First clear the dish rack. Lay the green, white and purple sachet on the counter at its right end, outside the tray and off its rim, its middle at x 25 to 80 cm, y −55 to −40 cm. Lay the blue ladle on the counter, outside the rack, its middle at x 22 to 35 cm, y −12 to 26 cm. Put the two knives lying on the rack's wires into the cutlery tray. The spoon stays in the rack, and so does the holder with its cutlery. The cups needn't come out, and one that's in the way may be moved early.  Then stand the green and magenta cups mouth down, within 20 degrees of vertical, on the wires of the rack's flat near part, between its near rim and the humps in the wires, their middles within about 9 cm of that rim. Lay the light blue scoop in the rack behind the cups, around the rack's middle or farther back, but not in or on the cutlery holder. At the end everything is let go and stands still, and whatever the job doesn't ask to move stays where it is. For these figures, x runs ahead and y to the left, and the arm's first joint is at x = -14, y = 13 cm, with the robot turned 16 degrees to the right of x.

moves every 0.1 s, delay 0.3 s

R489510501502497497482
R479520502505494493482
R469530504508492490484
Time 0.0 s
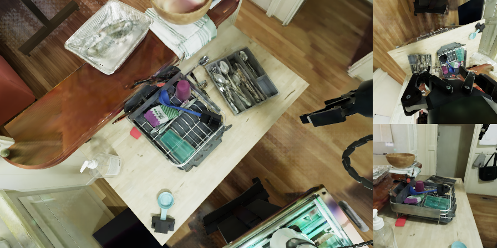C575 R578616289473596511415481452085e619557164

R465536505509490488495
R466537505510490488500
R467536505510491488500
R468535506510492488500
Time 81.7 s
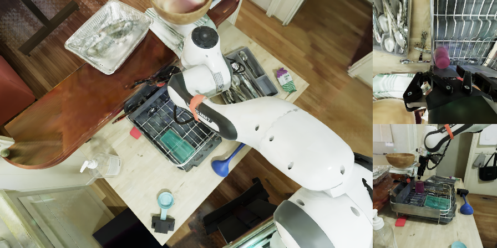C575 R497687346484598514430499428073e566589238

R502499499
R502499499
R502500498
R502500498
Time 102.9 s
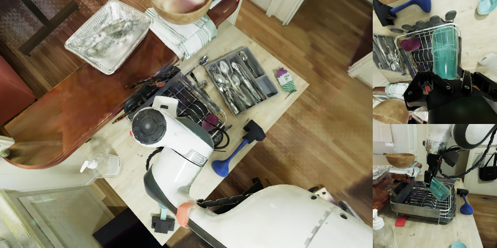C575 R486673290501597525416514447070e571564205

R514494491520512513490
R513494491520512514490
R512494492519512514490
R511493493520512514490
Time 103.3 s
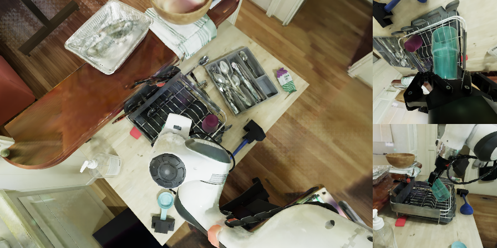C575 R489672289495588547410516460070e577560200

R510492494519512514490
R510491496519511514490
R509491499515510510490
R508489501515510509490
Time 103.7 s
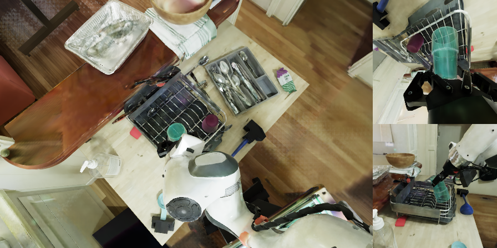C575 R493672287491576564405511472070e581558197

R508488502516510509490
R506488502515508509490
R505489501513507508490
R504489501512506507490
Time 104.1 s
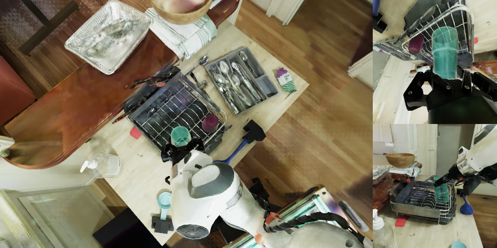C575 R496672286490566575402506482070e582557196

R502488502509505505490
R500489502507503504490
R498489502505502503490
R498489503504501503490
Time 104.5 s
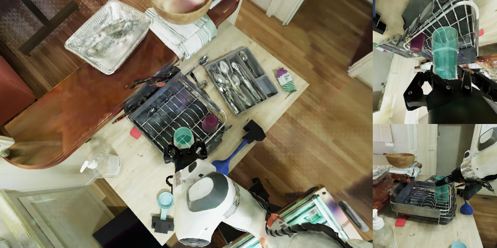C575 R498672285492558581401502488070e582557195

R498489503504501502490
R498490502504501502490
R498492502503501502490
R499495501
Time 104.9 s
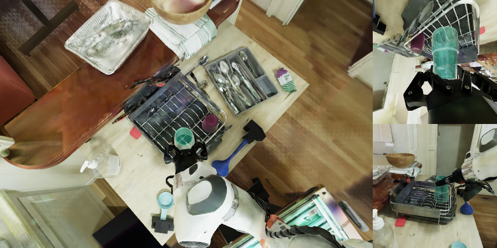C575 R498671285492556582401501489070e582557194

R501498501
R502500502
R502501502
hold
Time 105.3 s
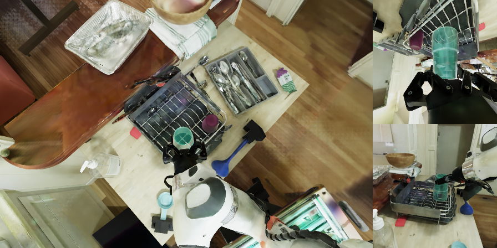C575 R497669286491554584401500490070e582557194

hold
hold
hold
hold
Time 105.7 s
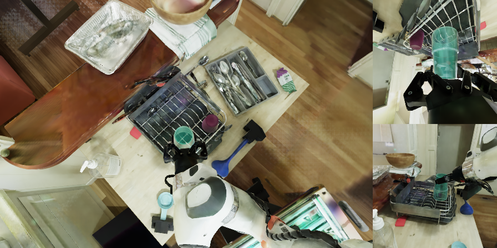C575 R498669286492554584400500490070e582557194

R499513499
R500525499
R500536499
R499541500
R497536501
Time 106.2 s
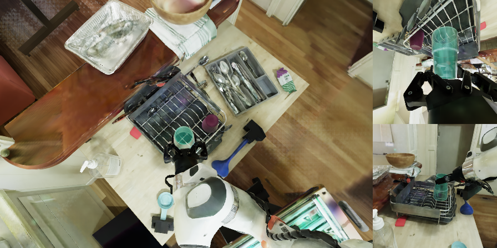C575 R498670286491554584401500490070e582557194

R497530501
R497524500
R497517502
R497515502
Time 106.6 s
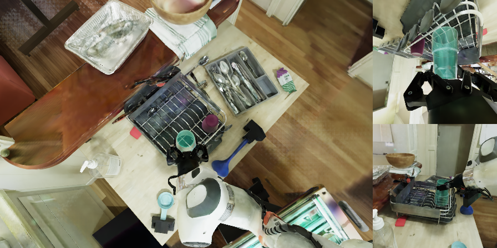C575 R499680284491554584401500490070e577559196

R498514502
R498514501
R498512502
R498513502
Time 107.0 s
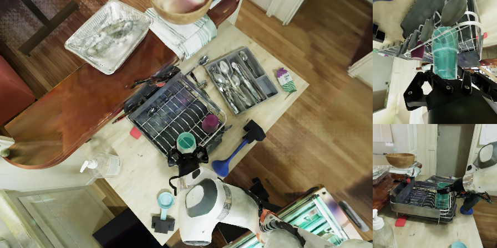C575 R500683284491554584401500489070e574560197

R499514502
R499515502
R499514502
R499512503
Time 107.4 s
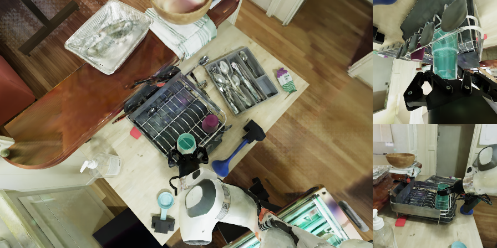C575 R500685283491554584401499489070e573560197

R498510503
R498508503
R498508503
R498508503
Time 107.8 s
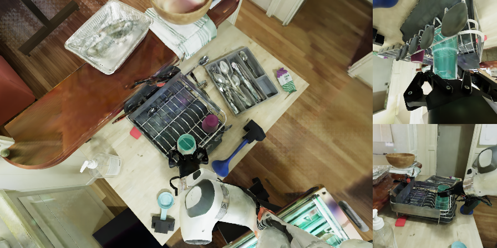C575 R500687283490554584401499489070e572561198

R498507503
R498505503
R498502503
R498499502
R498497502
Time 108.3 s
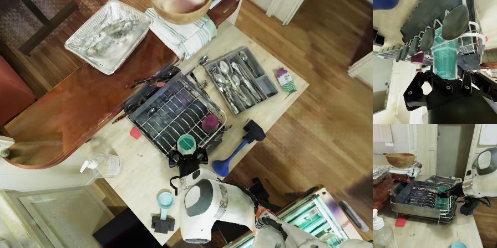C575 R500689283491554583401500489070e570562198

R498496501
R499497500
R500498500
hold
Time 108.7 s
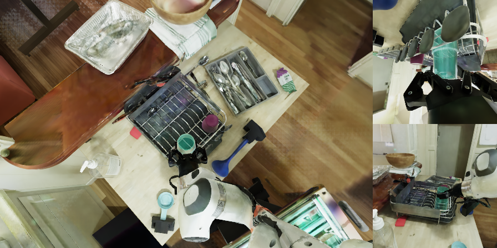C575 R499689284491554584401500490070e569562199

R502499499
R502499499
R501499499
R501499499
R501499499
R501499499
R501499499
R501499499
R501499499500500500515
R501499499500500500515
R501499499500500500515
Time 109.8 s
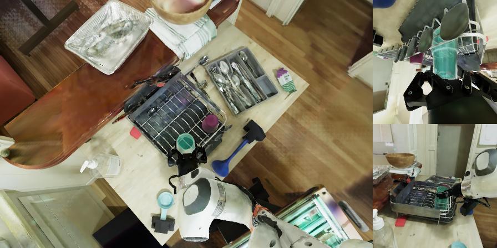C575 R499689284491554584401500490070e569562199

R501499499500500500508
hold
R502501499
R502501499
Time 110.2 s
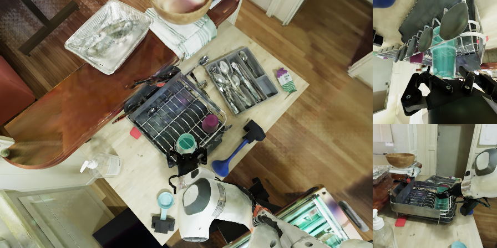C575 R499689284491554584401500490085e569562198

R502501499
R502501499
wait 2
R502491486
R502482473
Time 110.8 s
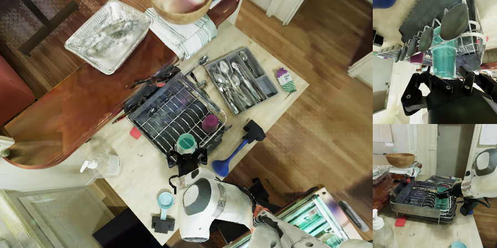C575 R499689284491554584401500490084e570562198

R501476461
R500472454
R500474458
R495479457495499499486
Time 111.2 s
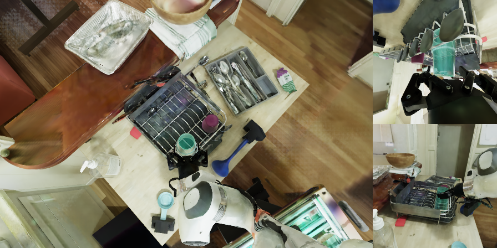C575 R499687279492554584400499491084e573560196

R490485457491500500486
R485487456488500500489
R486491467490499500500
R482494466489498501500
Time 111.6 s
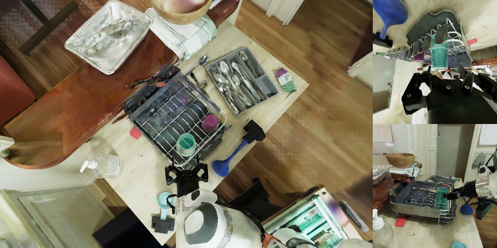C575 R499680266492557582400498492071e580557191

R479497463488498501500
R475498458486499502500
R477498466489498502500
R473496466489498502500
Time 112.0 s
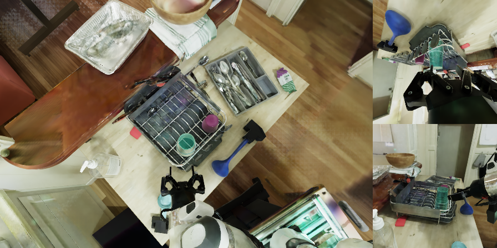C575 R495678256493565576400497494070e584556188

R471496465488498502500
R467495460486499503500
R471495468489498503500
R470495467489498503500
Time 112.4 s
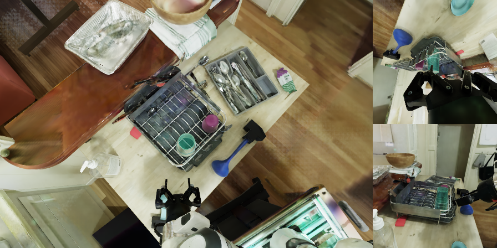C575 R492677245494573568400495496070e586555187

R470496464488498503500
R467496459486499503500
R470496468489498502500
R472499466488499503500
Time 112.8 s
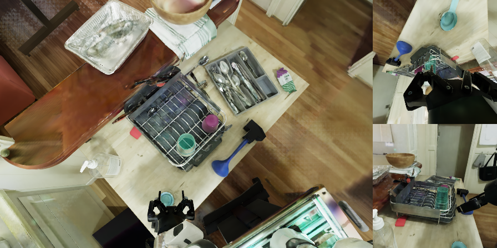C575 R487676234493580560400492498070e587555185

R474503463486499503500
R475506459484499504500
R478511456481500504500
R481516455478500505500
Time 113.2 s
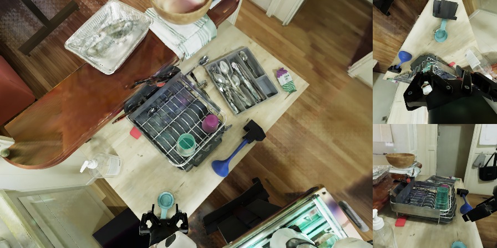C575 R482676223492587550400491500070e586555184

R484514469483500504500
R490520470482500505500
R495525468480500505500
R495523473483500504500
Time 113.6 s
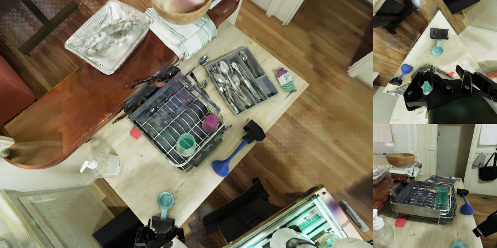C575 R480678212491593534401489504070e586555184

R496526475482500505500
R494530474480501505500
R492537479485500505500
R489539487492500504500
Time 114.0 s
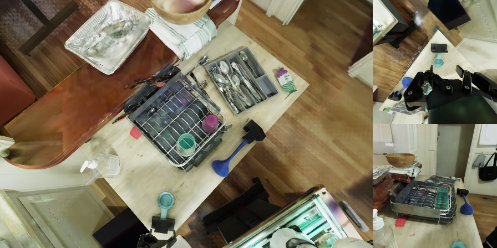C575 R481684202489598515401487508070e585555184

R487538493497499503500
R486534495
R486525497
R486521499
